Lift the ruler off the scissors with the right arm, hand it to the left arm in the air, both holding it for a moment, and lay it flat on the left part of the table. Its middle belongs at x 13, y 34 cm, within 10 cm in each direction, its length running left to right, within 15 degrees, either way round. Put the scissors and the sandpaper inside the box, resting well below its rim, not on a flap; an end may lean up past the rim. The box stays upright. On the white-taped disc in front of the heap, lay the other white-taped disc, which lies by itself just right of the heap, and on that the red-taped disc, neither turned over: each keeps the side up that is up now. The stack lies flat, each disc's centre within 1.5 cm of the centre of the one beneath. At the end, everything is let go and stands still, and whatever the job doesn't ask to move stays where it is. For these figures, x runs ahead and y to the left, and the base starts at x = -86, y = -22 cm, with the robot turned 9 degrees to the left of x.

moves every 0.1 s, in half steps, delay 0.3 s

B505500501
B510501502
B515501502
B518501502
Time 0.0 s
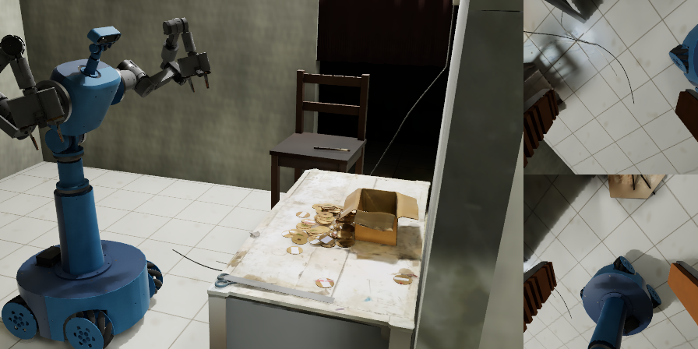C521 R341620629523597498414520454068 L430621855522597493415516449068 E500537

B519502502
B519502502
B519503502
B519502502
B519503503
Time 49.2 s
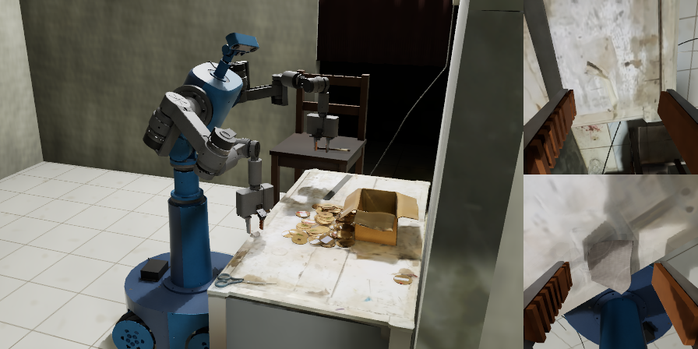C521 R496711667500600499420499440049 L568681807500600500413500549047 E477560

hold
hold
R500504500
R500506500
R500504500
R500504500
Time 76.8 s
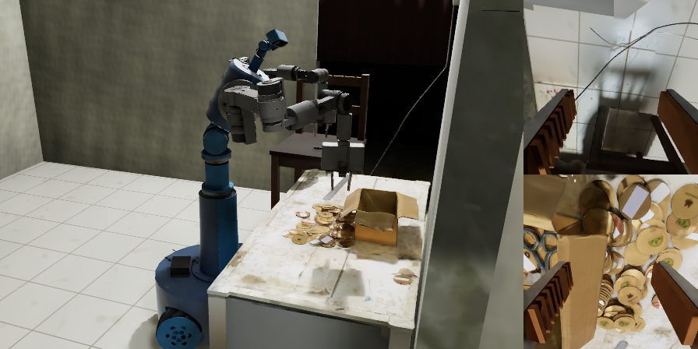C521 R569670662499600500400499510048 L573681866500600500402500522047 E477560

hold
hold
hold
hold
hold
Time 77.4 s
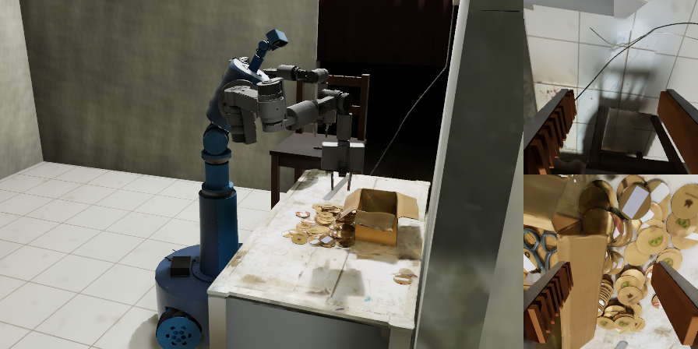C521 R569670662499600500401499510048 L573681866500600500402500522047 E477560

done
